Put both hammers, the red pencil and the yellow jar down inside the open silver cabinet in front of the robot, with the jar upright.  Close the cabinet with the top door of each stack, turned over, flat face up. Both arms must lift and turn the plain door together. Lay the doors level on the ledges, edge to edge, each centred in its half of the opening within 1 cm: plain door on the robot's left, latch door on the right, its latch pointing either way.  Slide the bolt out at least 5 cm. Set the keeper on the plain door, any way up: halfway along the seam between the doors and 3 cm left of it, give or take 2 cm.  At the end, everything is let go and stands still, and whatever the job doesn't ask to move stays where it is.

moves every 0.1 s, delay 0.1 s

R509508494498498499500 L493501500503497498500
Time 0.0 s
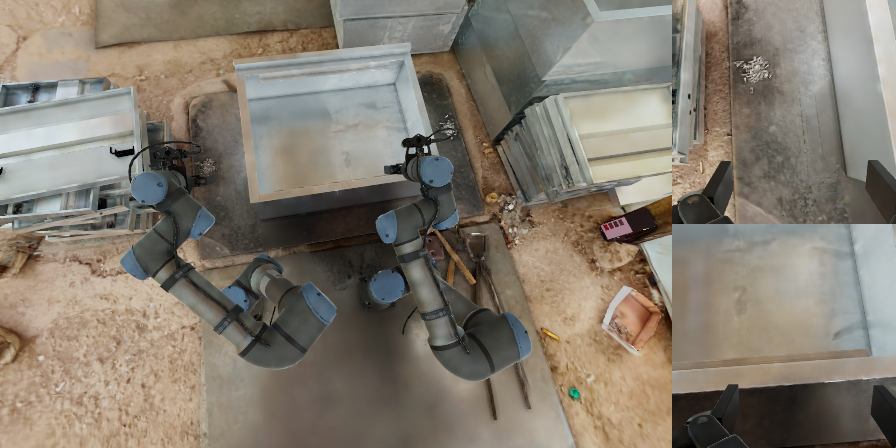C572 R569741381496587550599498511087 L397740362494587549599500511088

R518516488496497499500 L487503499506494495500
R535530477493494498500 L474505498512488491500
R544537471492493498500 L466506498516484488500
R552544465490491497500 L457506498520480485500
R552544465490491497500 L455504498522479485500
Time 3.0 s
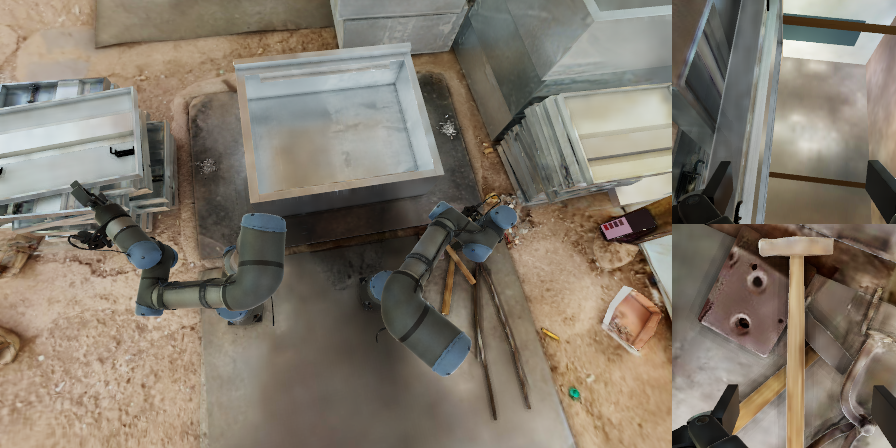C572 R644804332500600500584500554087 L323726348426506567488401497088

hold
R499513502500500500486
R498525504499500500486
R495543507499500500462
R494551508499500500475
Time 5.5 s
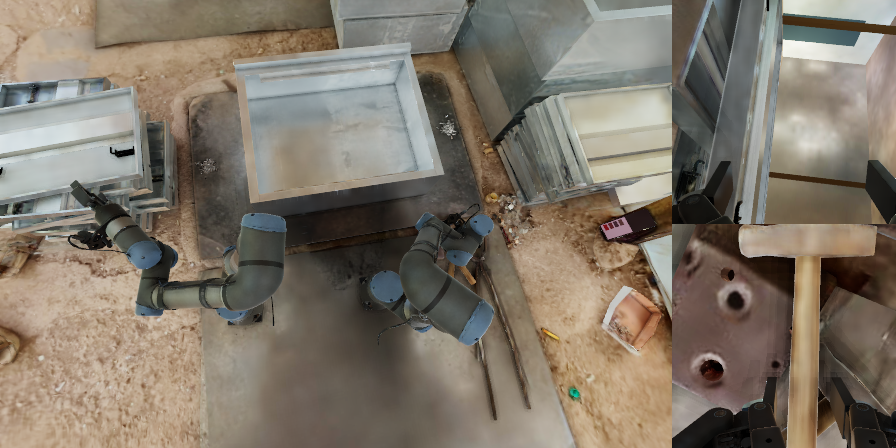C572 R642833335500600501584499554031 L323726348426506567488401497088

R500500500500500500476
R500500500500500500483
R500500500500500500483
R500500500500500500483
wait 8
R500500500500500500514
R500500500500500500513
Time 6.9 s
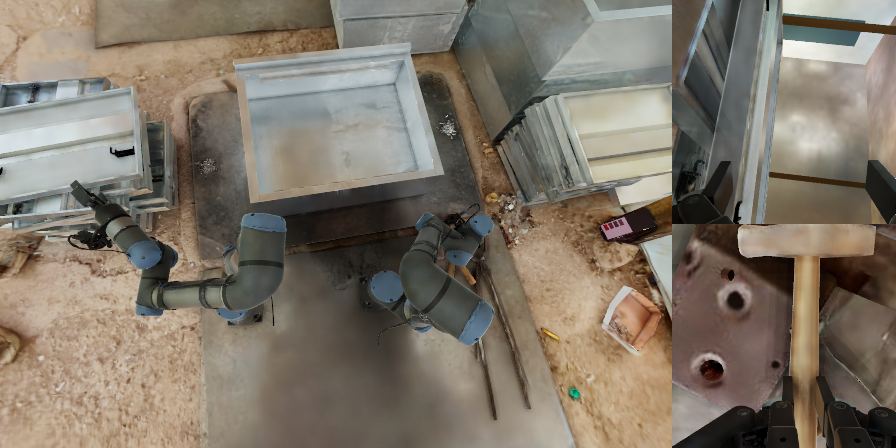C572 R642833335500600501584499554017 L323726348426506567488401497088

R500500500500500500513
R500500500500500500507
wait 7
R500502500
R500503500
R500504500
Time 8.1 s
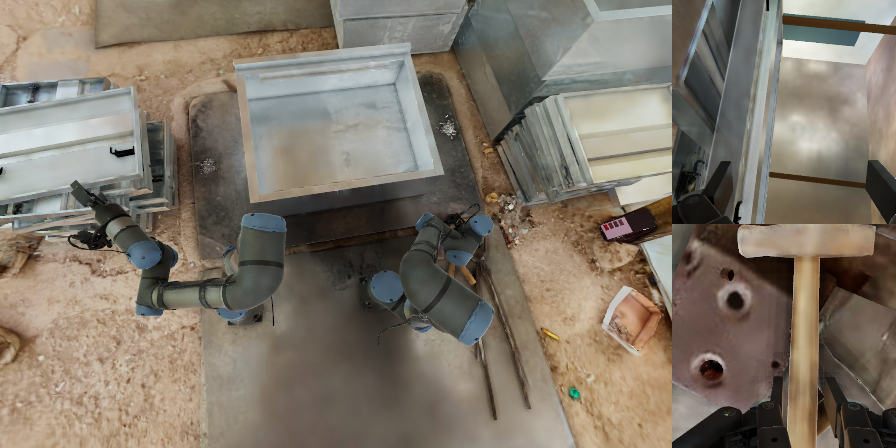C572 R642834335501600501584499554030 L323726348426506567488401497088

R500504500
R500504500
R500504500
R500503500
R500503500
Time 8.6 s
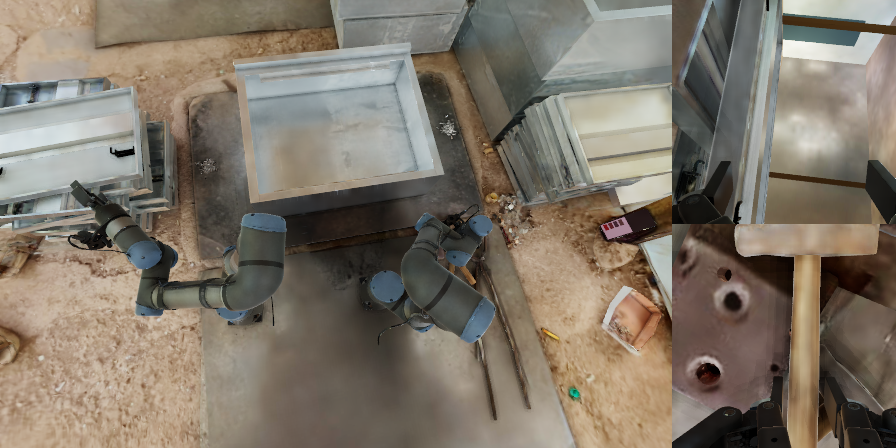C572 R642835335501600501584499554030 L323726348426506567488401497088

R500503500
R500503500
R500503500
R499504499
R499505499
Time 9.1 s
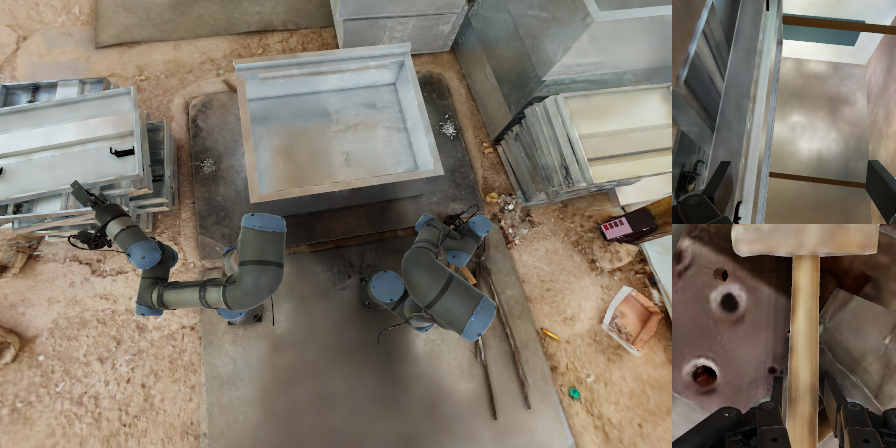C572 R642836335501600501584498554030 L323726348426506567488401497088

R500500500
hold
R498494497
R498496497
R499496498
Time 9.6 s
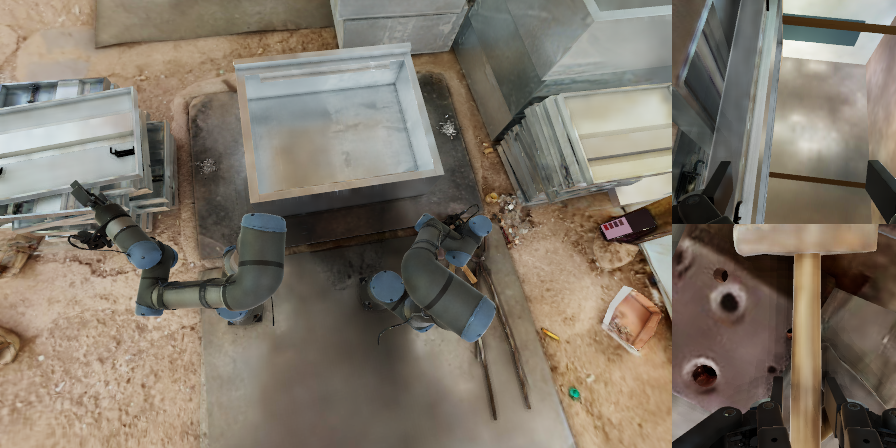C572 R642834335501600501584499554030 L323726348426506567488401497088

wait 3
R501500501
R501501501
R501501501
R501501501
R500501501
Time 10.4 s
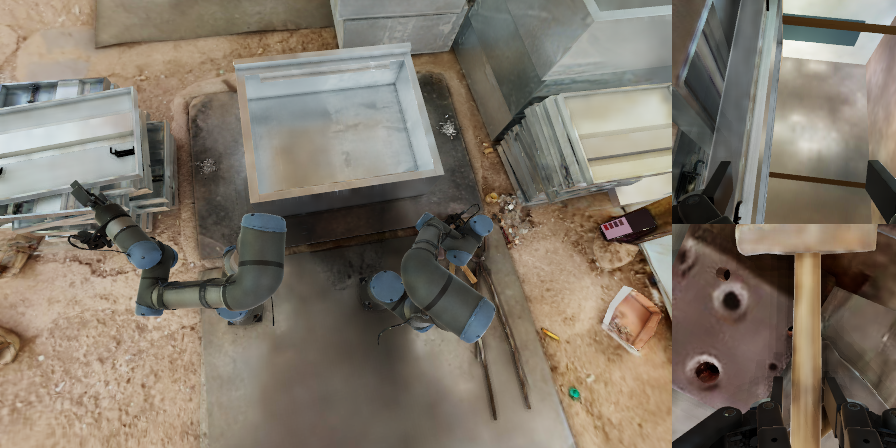C572 R642835335500600501584499554030 L323726348426506567488401497088

R500502501
hold
R500502500
R500502500
R500502500
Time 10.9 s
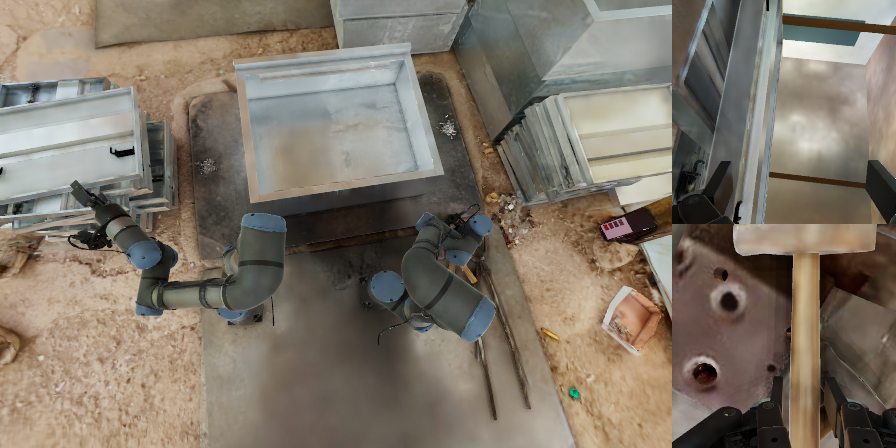C572 R643835335501600501584499554030 L323726348426506567488401497088

R499502499
R499502499
R499502499
R500502500
hold
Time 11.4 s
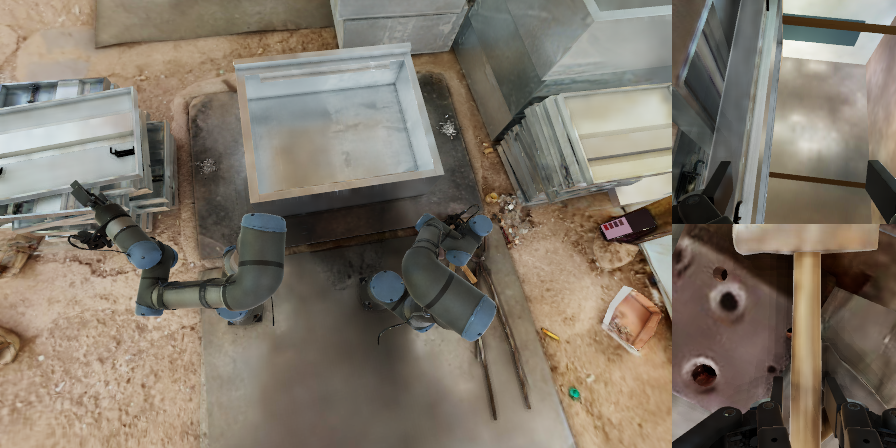C572 R643836335501600501584499554030 L323726348426506567488401497088

R500502500
R500500500
hold
R499499499
hold
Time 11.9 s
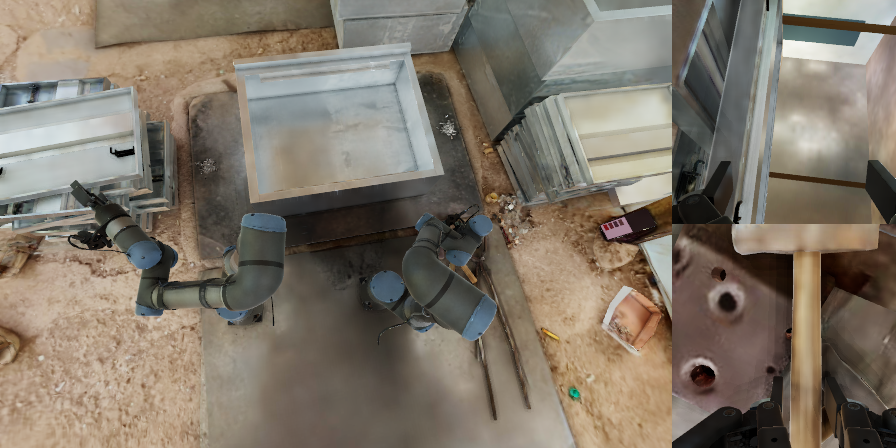C572 R643836335501600501584499554030 L323726348426506567488401497088

hold
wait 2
R500499500
hold
R500499500500500500470
R500499501500500500470
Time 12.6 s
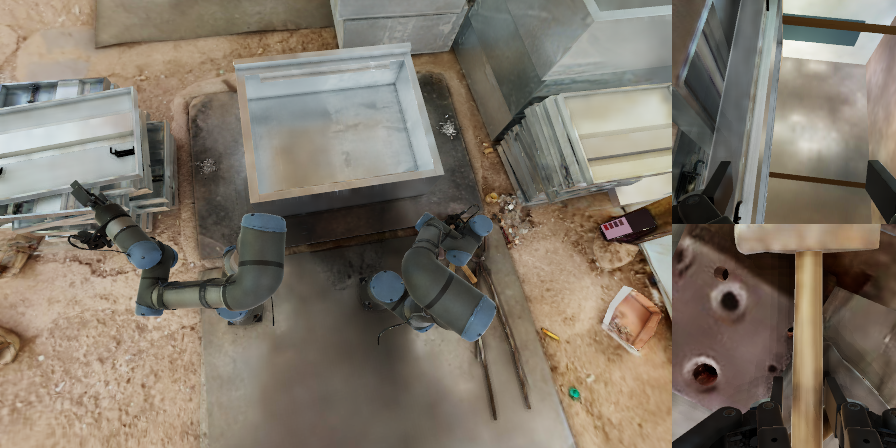C572 R642835335500600501584499554030 L323726348426506567488401497088

R500499501500500500471
R501500501500500500480
R501500500500500500480
R501500500500500500480
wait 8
R500486501
R500471501
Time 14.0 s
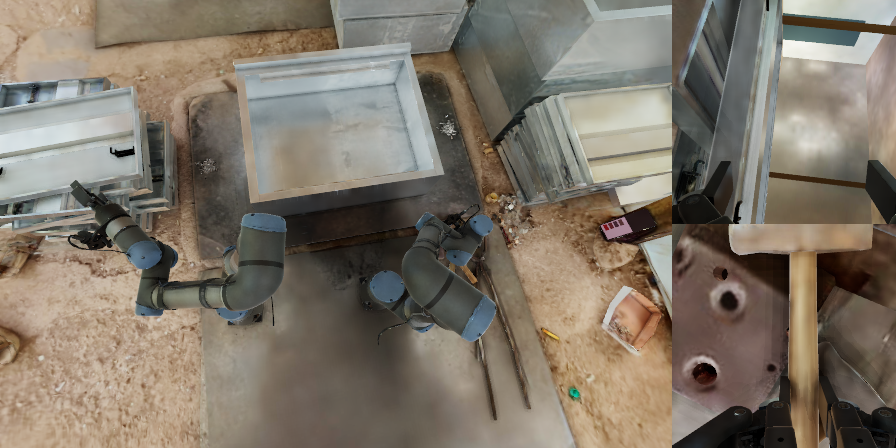C572 R643835335500600501584499554020 L323726348426506567488401497088

R500446501
R499432500
R499420502
R498420503
R492421511500503500490
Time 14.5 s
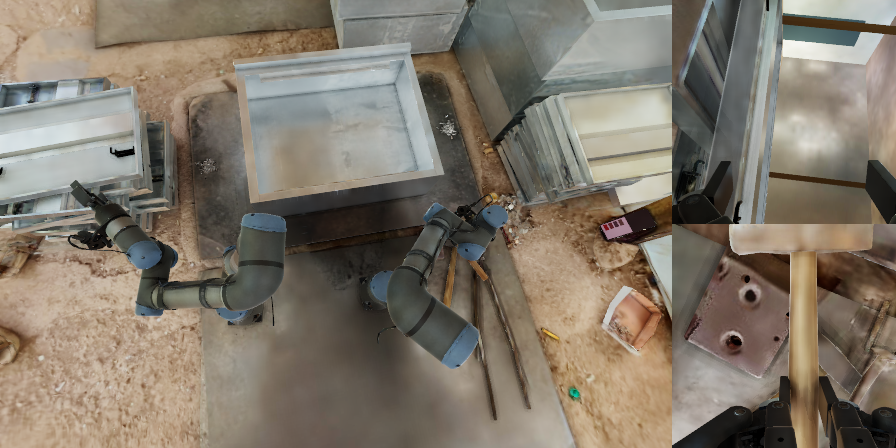C572 R643809335500600501584499554020 L323726348426506567488401497088

R487423517501506500490
R478429530501509501490
R473435536502511501490
R465445547502512501490
R461451550502512500490
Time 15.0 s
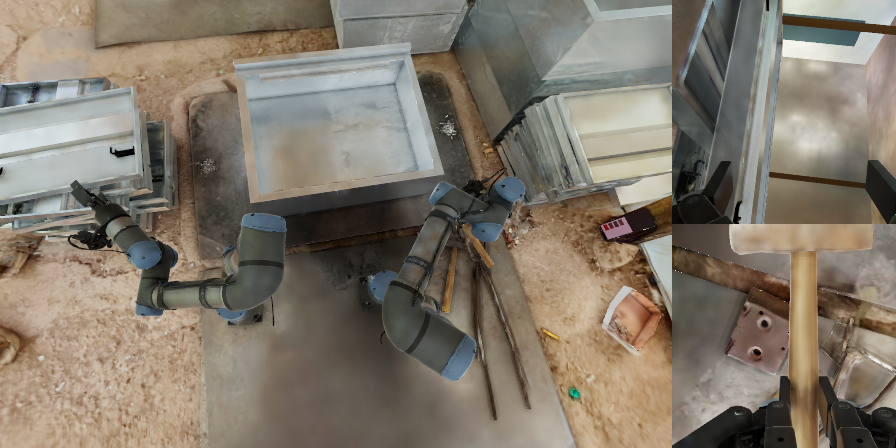C572 R633774348500600502591499542020 L323726348426506567488401497088

R456465558501510501490
R454475561501508501490
R453489564500505501490
R452495564500503500490
R452500565500503500490
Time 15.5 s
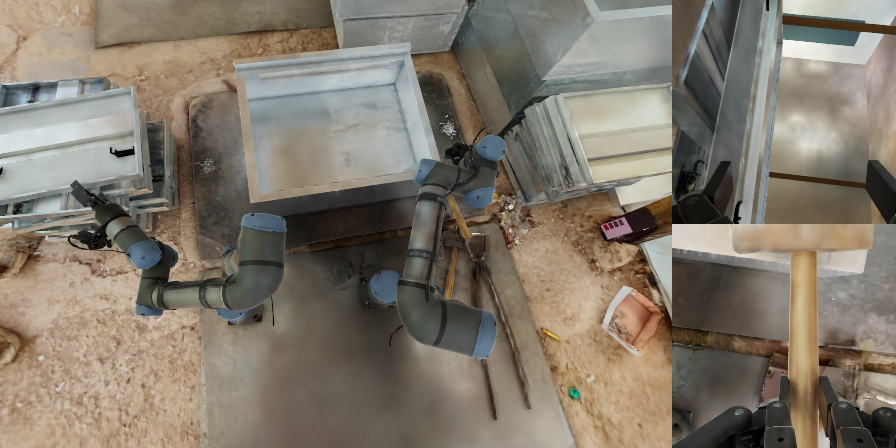C572 R614763373499600504595500531020 L323726348426506567488401497088

R452500565
R452500565501503500490
R452500565
R452500565500503500490
R452500566500503500490
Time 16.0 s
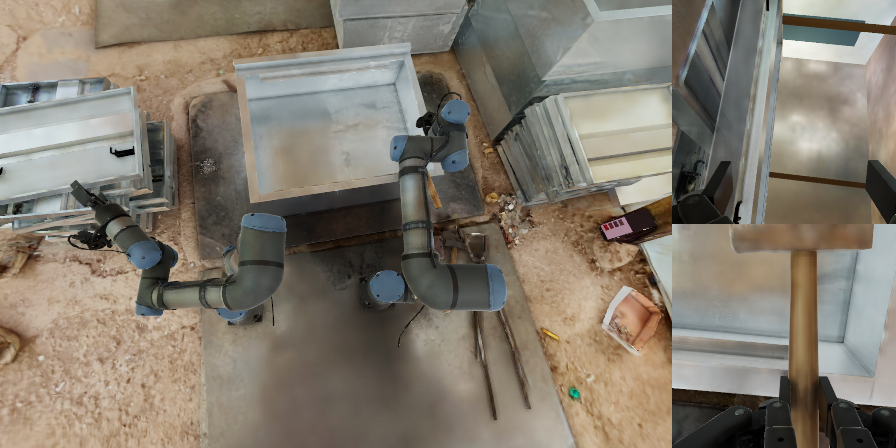C572 R593763402499600505596500528020 L323726348426506567488401497088

R451500565500503500490
R451501565500503500490
R451501565
R452501565500503500490
R452503565
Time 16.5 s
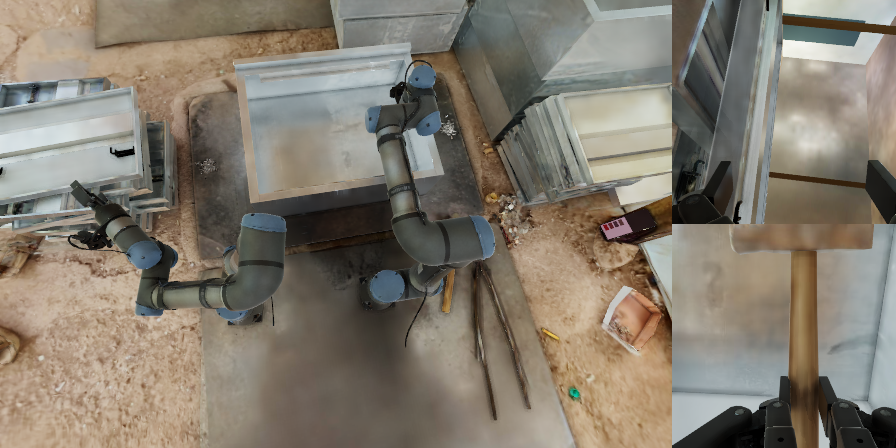C572 R571763431499600505597500523020 L323726348426506567488401497088

R452506564501503500490
R455522560
R458534556500503500490
R469556542
R477567530
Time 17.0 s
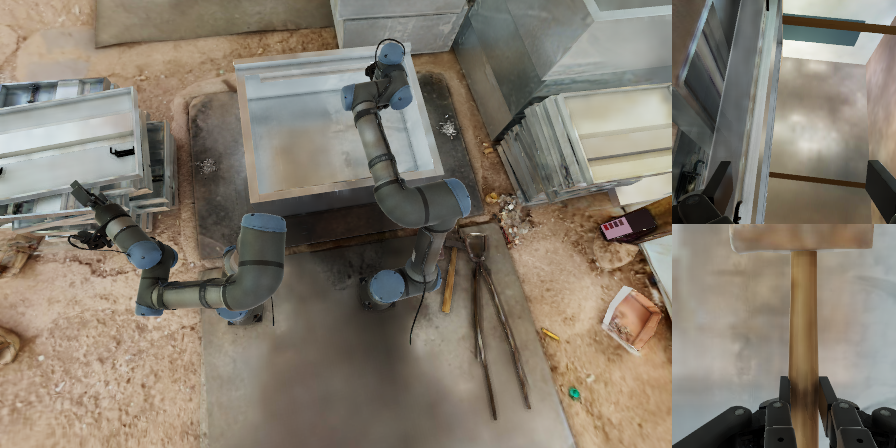C572 R550772458499600505598500520020 L323726348426506567488401497088

R489579513
R494580506
R499581500
R500580500
R500567500
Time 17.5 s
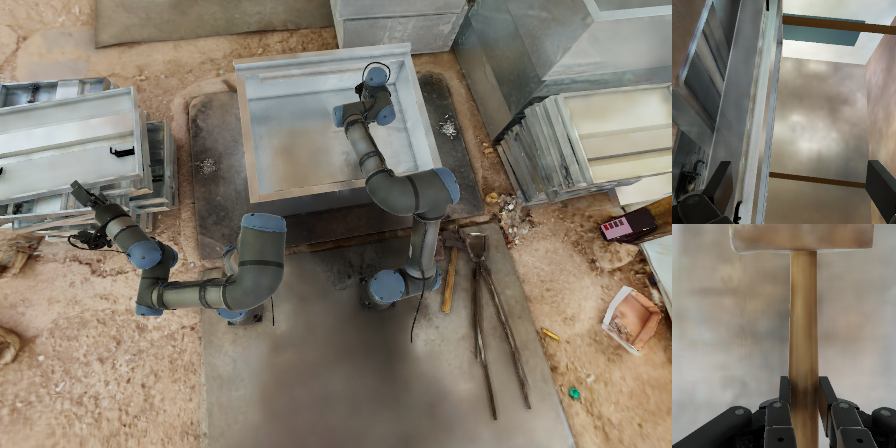C572 R546809464499600505598500519020 L323726348426506567488401497088

R500553499
R500535499
R500526499
R500519500
R500518499
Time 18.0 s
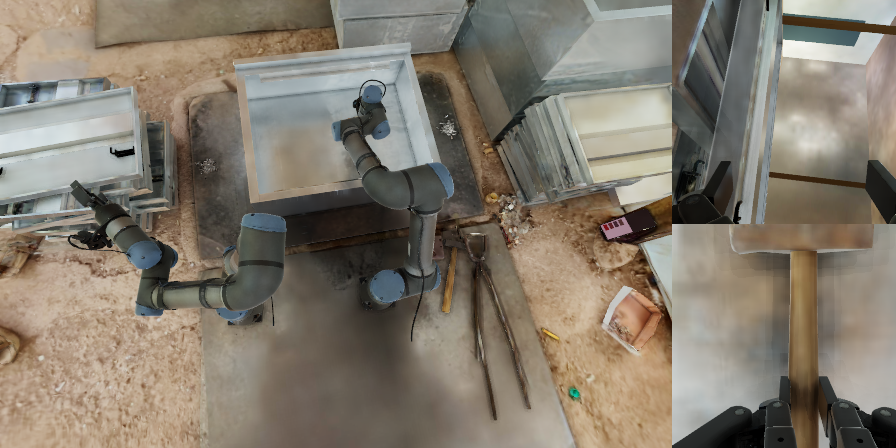C572 R546826464499600505598500519020 L323726348426506567488401497088

R500512499
R500506499
hold
hold
R500501500500501500522
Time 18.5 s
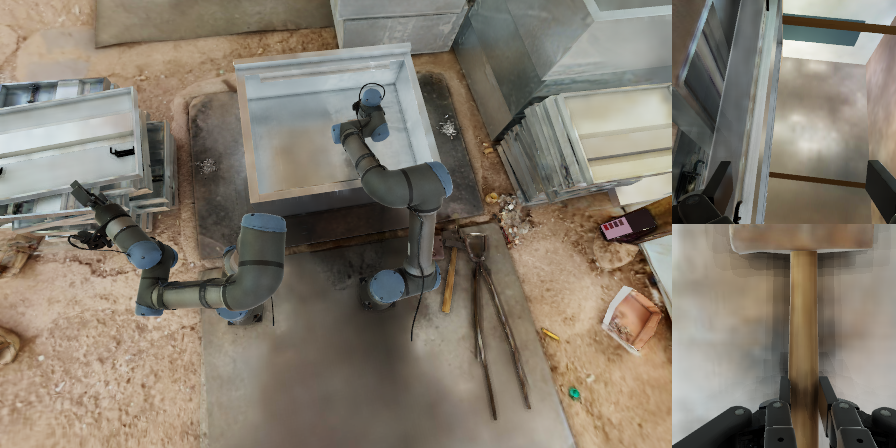C572 R546829464499600505598500519020 L323726348426506567488401497088

R500500500500501500522
R500500500500500500522
R500500500500500500515
hold
hold
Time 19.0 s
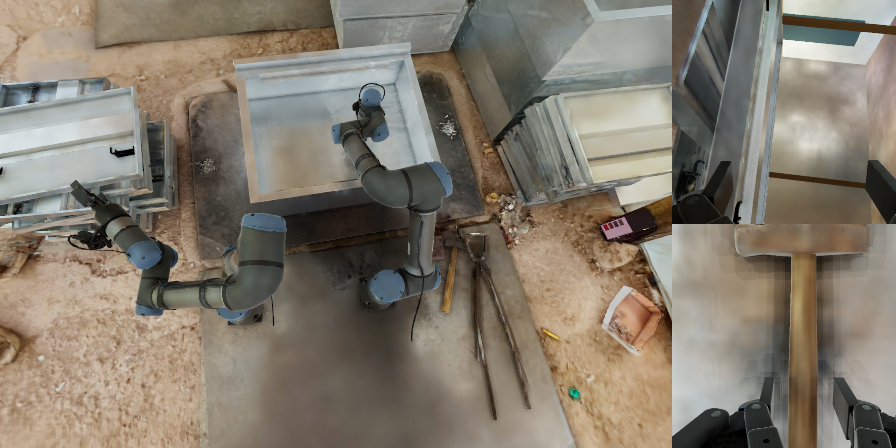C572 R546829464499600505598500519042 L323726348426506567488401497088

hold
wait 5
R500485500
R500470500
R500443500
R500429500
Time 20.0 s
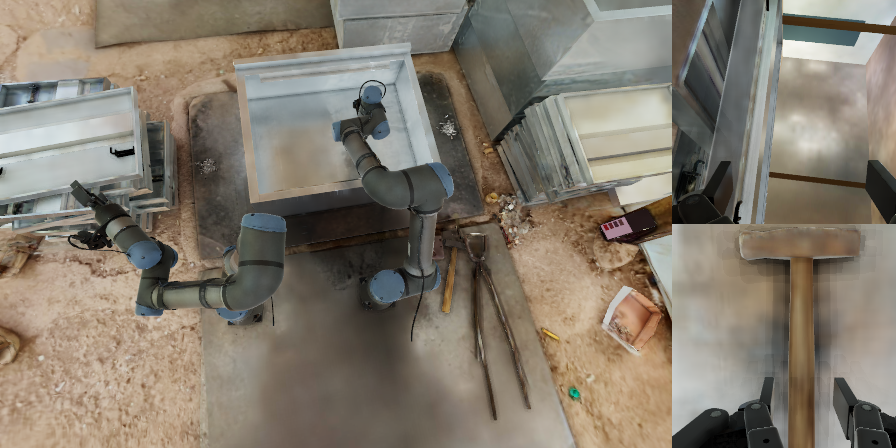C572 R546823463499600505598500519042 L323726348426506567488401497088

R500417500
R499417500
R502416497
R504417493
R515424477500501500505
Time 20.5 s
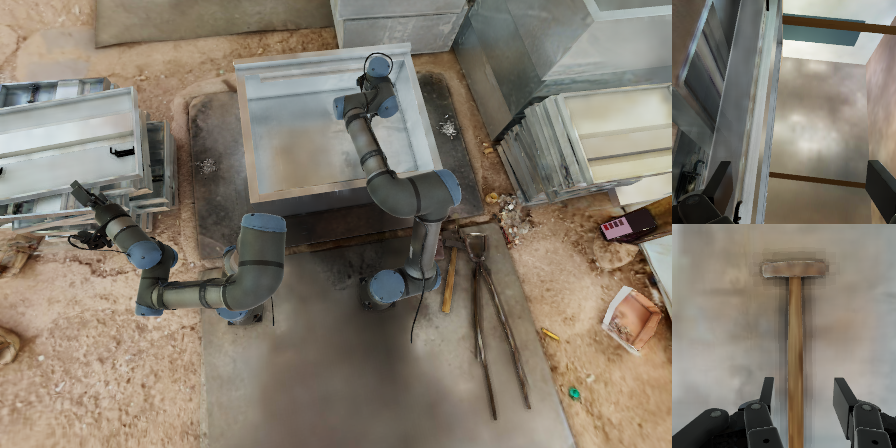C572 R546788463499600505598500519042 L323726348426506567488401497088

R523432464500502500505
R535453446500504500510
R540469439500504500506
R545488431499505500512
R545493431500505500507
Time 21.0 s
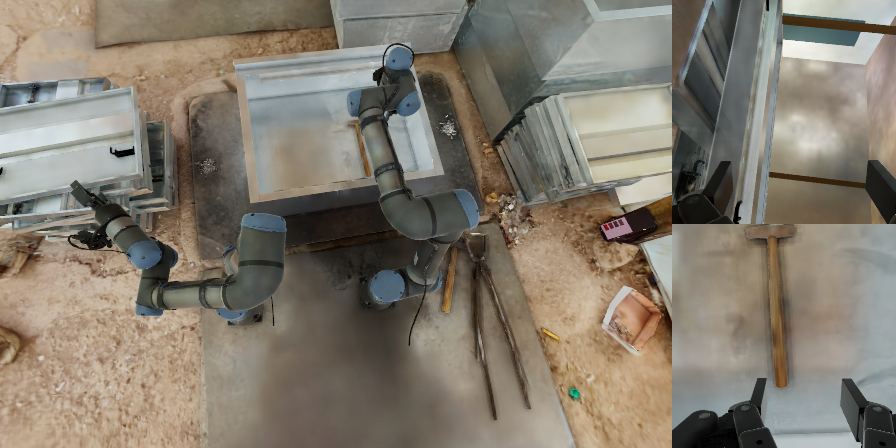C572 R559765443499600505599500514052 L323726348426506567488401497088

R545499430500505500512
R545498431500505500506
R545498431499505500512
R545498430499505500507
R545499430499505501512
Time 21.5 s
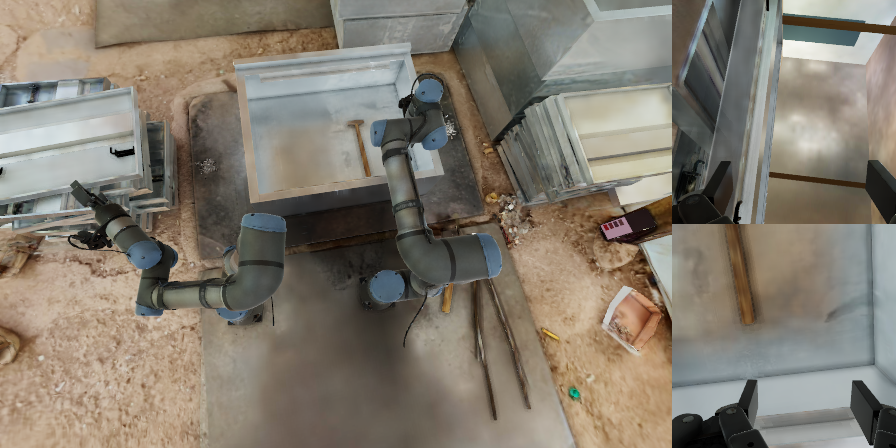C572 R580764413500600504600500506068 L323726348426506567488401497088

R544500430500504501506
R544504430500505500511
R544507430500505500505
R544514431499505500508
R544518432499505500500
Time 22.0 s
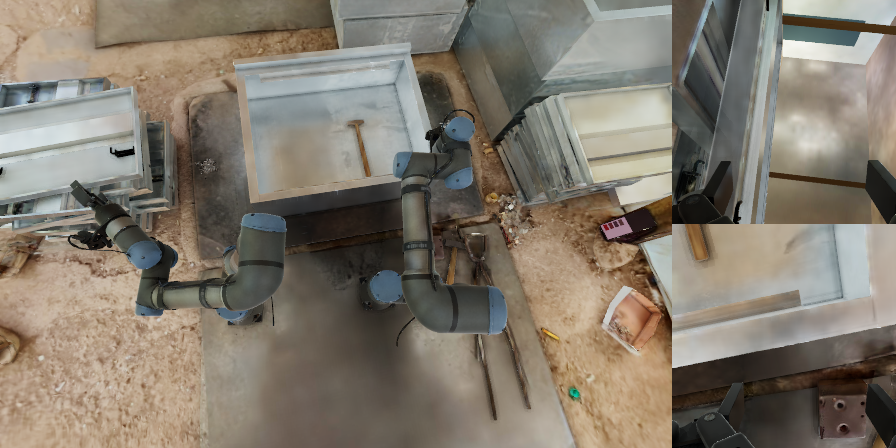C572 R600765381500600503600500498082 L323726348426506567488401497088

R542525433499505500505
R542528435500505500500
R540535437499505500500
R538539439499505500500
R537543441499505500500
